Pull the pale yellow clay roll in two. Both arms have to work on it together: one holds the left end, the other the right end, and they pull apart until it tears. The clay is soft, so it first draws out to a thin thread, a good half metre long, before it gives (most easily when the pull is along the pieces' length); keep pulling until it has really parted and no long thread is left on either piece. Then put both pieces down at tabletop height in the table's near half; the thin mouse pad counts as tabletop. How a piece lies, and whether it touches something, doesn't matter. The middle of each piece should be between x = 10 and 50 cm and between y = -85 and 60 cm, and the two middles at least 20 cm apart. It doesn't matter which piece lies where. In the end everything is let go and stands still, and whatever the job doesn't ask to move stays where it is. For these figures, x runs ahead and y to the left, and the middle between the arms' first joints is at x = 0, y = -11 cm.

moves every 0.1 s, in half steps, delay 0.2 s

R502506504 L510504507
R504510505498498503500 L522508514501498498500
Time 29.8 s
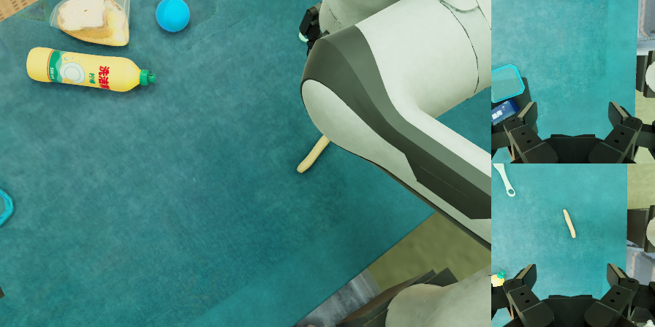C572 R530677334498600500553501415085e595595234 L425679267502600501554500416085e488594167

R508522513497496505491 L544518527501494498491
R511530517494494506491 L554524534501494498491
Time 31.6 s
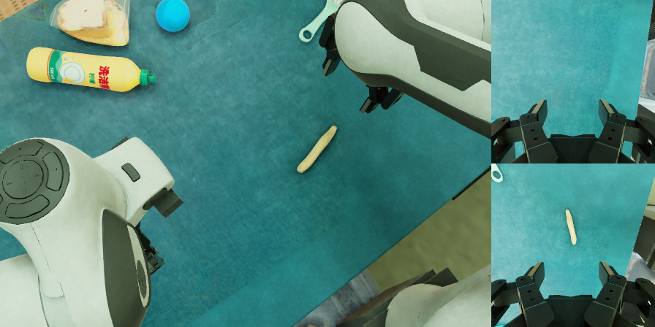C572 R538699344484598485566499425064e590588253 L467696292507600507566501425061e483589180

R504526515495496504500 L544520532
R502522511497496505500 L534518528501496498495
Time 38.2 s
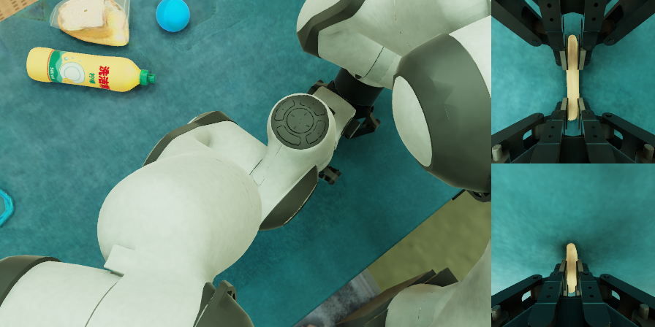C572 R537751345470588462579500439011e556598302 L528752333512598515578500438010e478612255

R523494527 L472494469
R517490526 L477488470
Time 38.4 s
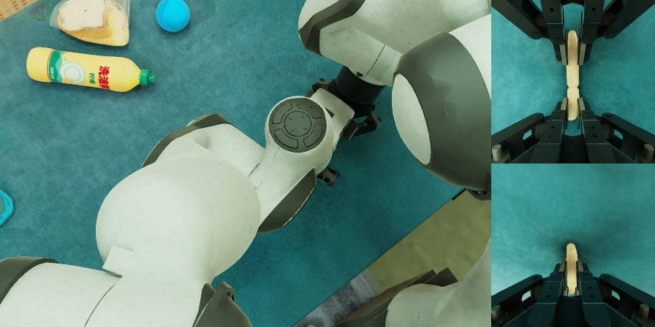C572 R540751347471588462579500439011e556599303 L526752331512598515579500438010e478611254

R514478529 L472476467
R519470532 L465466459498504499490
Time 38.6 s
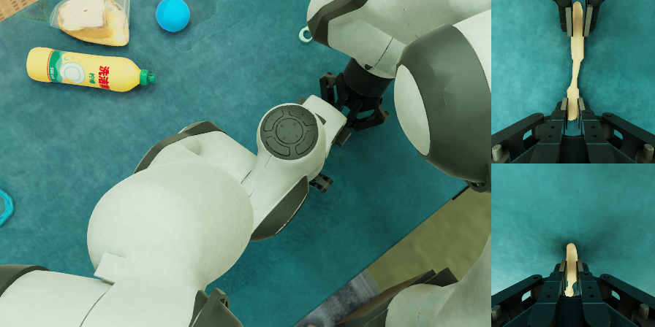C572 R541750349471588462579500439011e557599304 L524751328511598515578500438010e477609252

R518466531500504500490 L455464456
R513466528500506500490 L451466455498506499490
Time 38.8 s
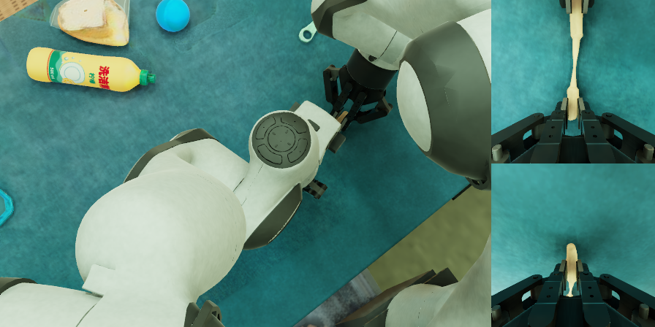C572 R544748353471588462579500439011e558599303 L520748325511598515578500437010e474606249

R507474519 L461474462
R507480519500504500490 L458478462501506498490
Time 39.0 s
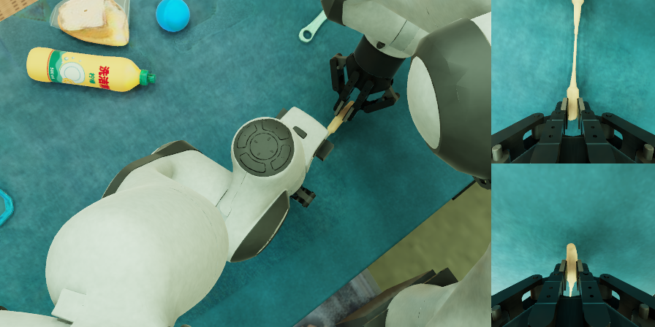C572 R545744355470588463578500437011e559598303 L515745321512598514577500436010e472602244

R508482520500508500490 L451480462501506498490
R510480521500508500490 L440480457500506500490
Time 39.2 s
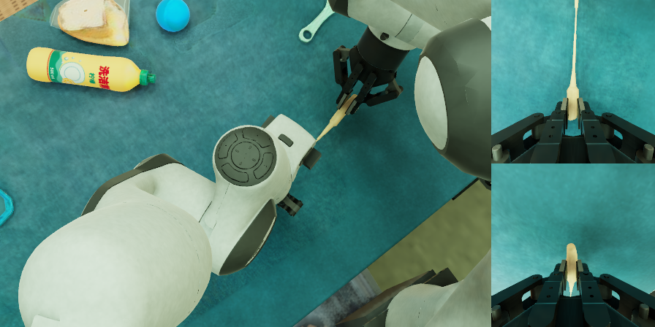C572 R546743357470588463577500436011e560597302 L511743317512598514576500435010e469599240

R506484513 L461486472
R506488513500504500490 L467488473500506500490
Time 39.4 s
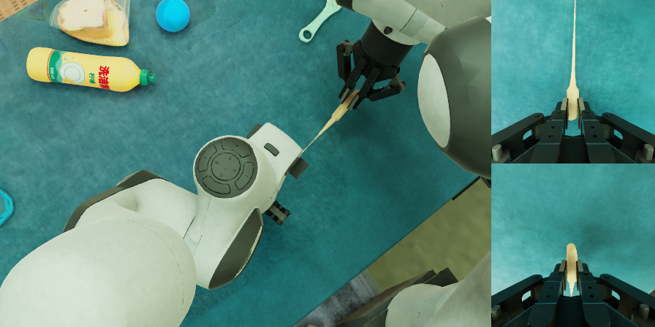C572 R547741359468588464575500434011e561597302 L504741313512598514574500433010e467597236

R507490514500508500490 L459490468499508497490
R513488521500508500486 L431488459500508500490
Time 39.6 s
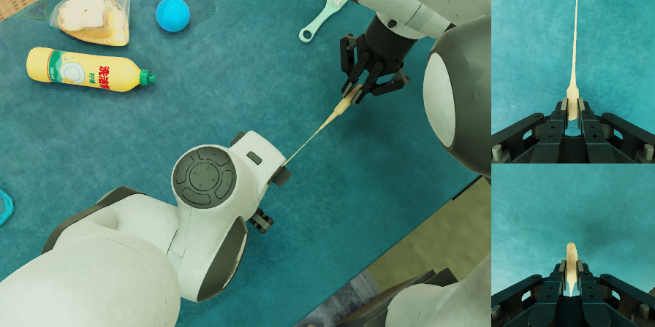C572 R548740360468588464574500433014e562597302 L502740311513598514573500432010e466595233

R507490512501504503486 L454490472
R508494510499504502486 L468492476500506500490
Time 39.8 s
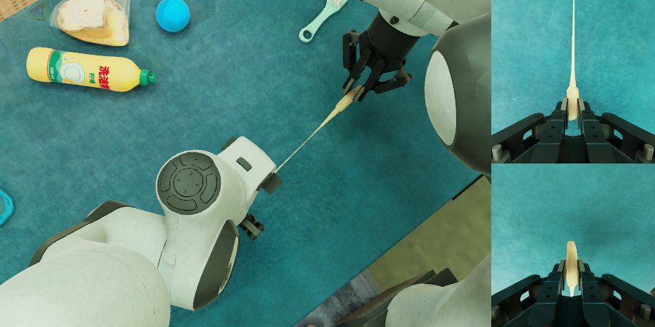C572 R549739362467588465572500431014e562597302 L493739307513598514571500430010e465594230

R509496511500508500490 L458494472498508499490
R515494517502510501490 L426496460498506499490
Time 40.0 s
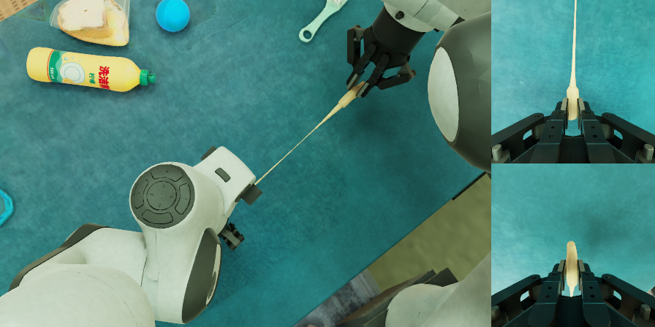C572 R550738363467588465572500430014e563597302 L492738306514598514570500429010e464592226

R508496513502504501489 L456498473
R506498509500504500489 L467496478500506500490
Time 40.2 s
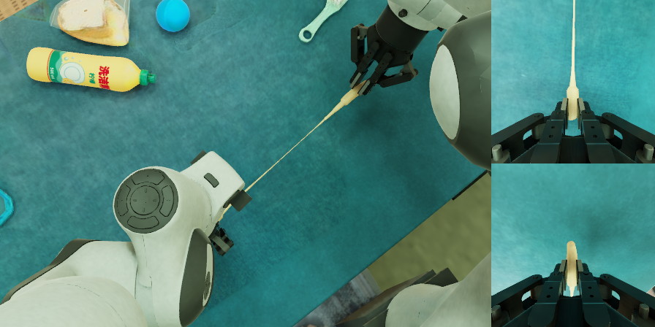C572 R552738364466588467569500428011e563597302 L483738302514598513569500427010e464591224

R509500511500506500489 L456496475500508500490
R517500514500508500490 L427500465499508502490
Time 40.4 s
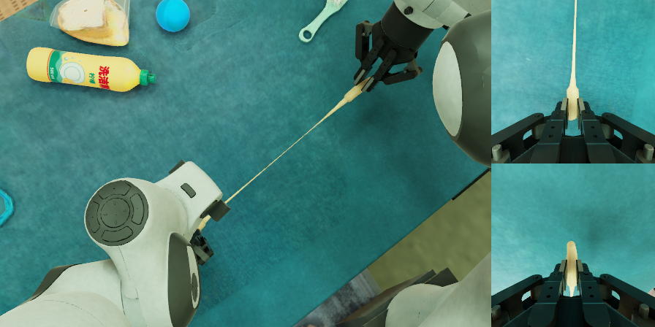C572 R552738365465588467568500427011e563597302 L481738301515598513567500426010e465590221

R511500512501506503490 L455502474
R509498508501506503490 L465500481500506500490
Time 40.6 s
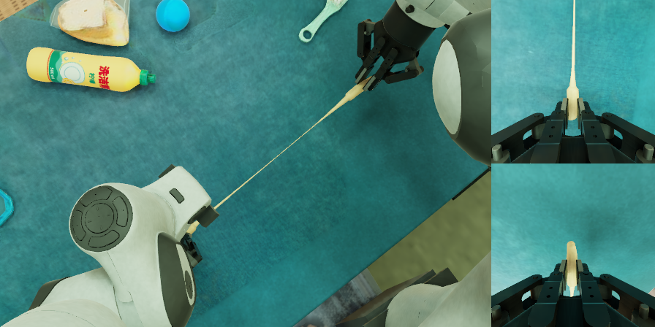C572 R554738366465588468566499425011e564597303 L472738297514598513566500424010e466590219

R511500509502506501490 L451498477500508500490
R518500509500508500490 L426500467498508499490
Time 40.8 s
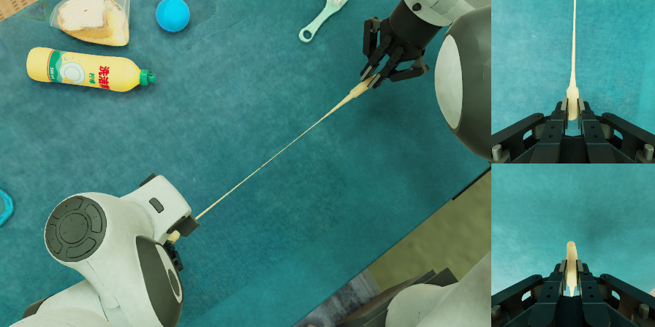C572 R555738366463588469565500424011e564597303 L470738296514598513564501423010e468589218

R512500508 L455500477
R509500508500504500490 L461500483500504500490
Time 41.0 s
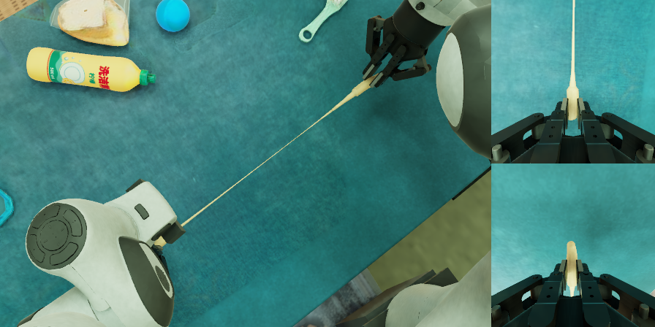C572 R557738367463588470563500422011e565597303 L461738293515598512562500422010e469589217

R512500511502506501490 L451498479500506500490
R518500509502508501490 L429500469500506500490
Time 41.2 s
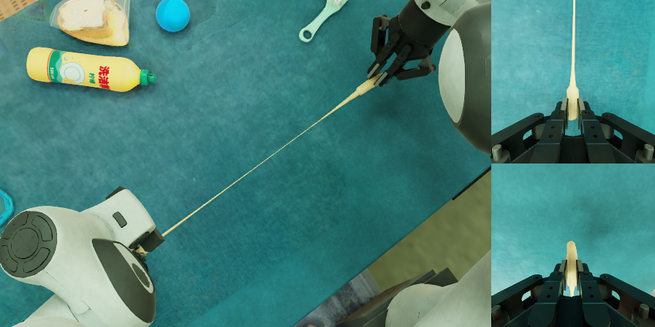C572 R558738367463588470562500421011e565597304 L458738292515598512561500421010e469589216

R514500507 L454500479
R509500508 L460500481500504500490
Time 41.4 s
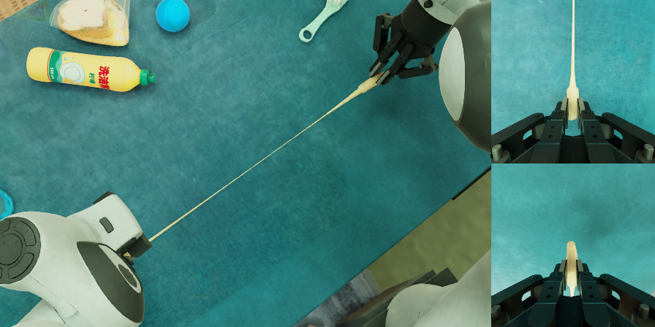C572 R561738368462588472559500420011e565597304 L450738288515598512560500420010e469589215

R509500511500502500490 L453500476
R514500512500504500490 L435500468498504499490
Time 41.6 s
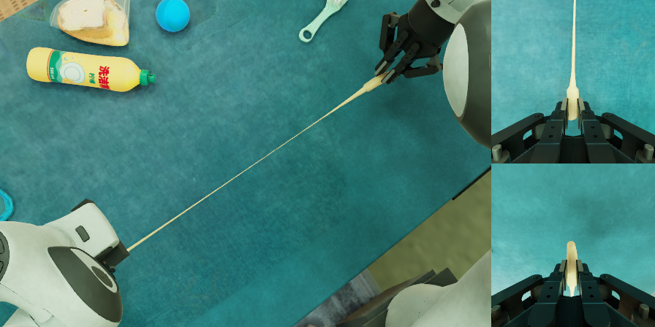C572 R561738369462588472559500419011e566598304 L447738287515598512559501419010e468588215

R512500508 L455500477
R506500509 L473500487
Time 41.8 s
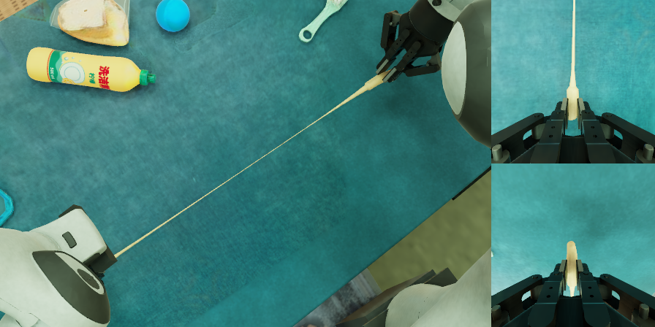C572 R563738370461588472558500419011e566598305 L439738284515598511558501419010e467588215

R505500511 L476500486
R505500511 L470500480
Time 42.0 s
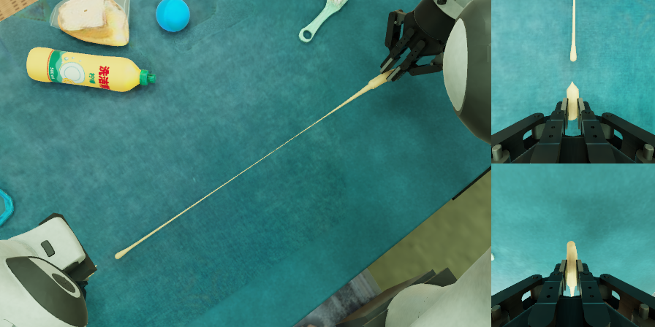C572 R564738370461588472558500418011e566598305 L437738283515598511558500418010e466588214

R504498508501502503490 L475500483
R503498507 L483500489
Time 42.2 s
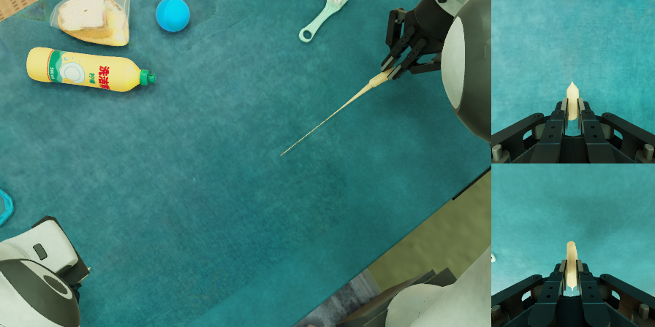C572 R565738371461588472558500418011e566598306 L433738281515598511558500418010e465588214

R503500507 L488500492
R503500507 L488500492500504500490
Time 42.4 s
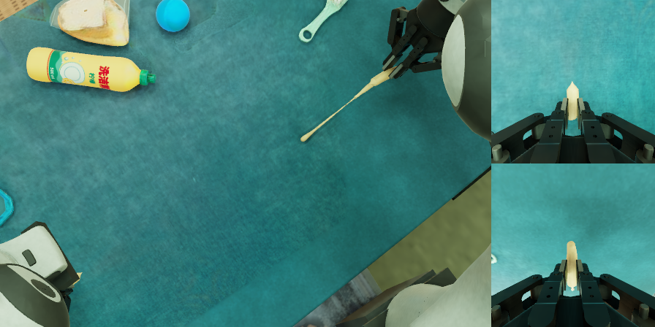C572 R565738371461588473557500418011e566599306 L431738280515598511558500418010e465588214

R500500507 L488500492
R500498507 L488500492
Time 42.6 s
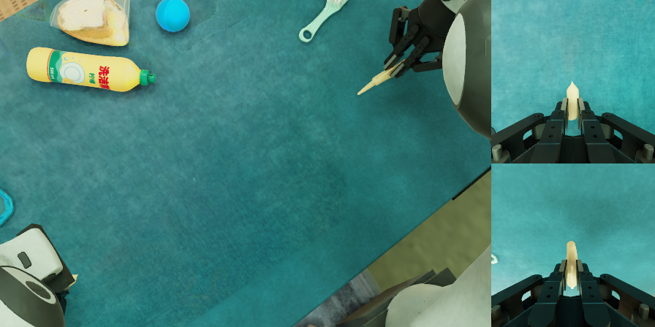C572 R566738371461588473557500418011e566599306 L430738279515598511557500418010e464588214

R501500506 L488500492
R501500506 L493500496
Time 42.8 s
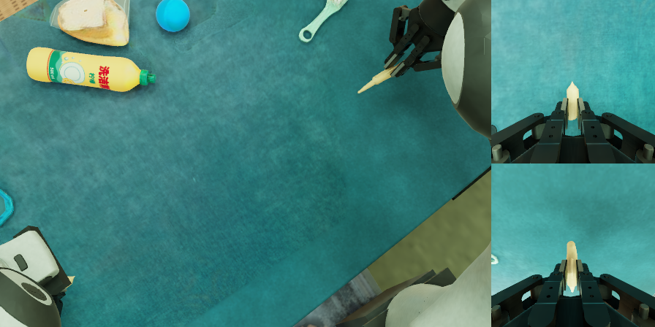C572 R566738372461588473557500418011e566599307 L428738278515598511557501418010e464588214

hold
R498498503
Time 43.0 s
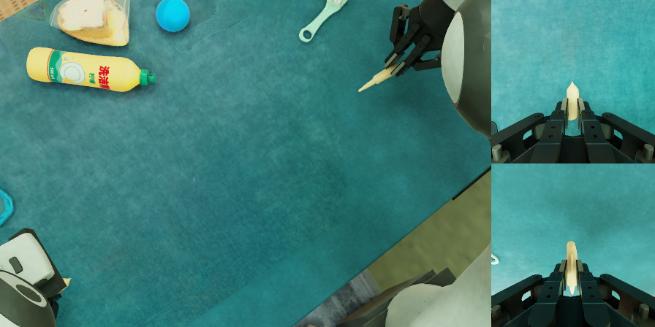C572 R566738372461588473557500418011e566599307 L427738278515598511557501418010e464588214

hold
hold
